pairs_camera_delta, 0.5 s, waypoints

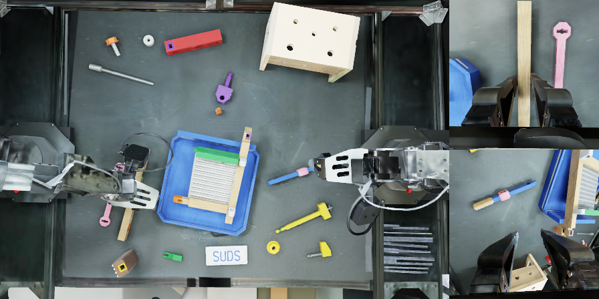R 209 29 705, -41 5 91, -91 5 -41, 34. L -240 132 817, -11 29 95, -97 -25 -3, 17. Camera 859, 2 -5 -100

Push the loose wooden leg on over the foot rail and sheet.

R: position x=+0 y=+0 z=+0 rotation rx=+0.1 ry=+0.0 rz=+0.0 grip=+1 | L: position x=+16 y=-10 z=-47 rotation rx=+0.0 ry=+0.2 rz=+0.8 grip=-17
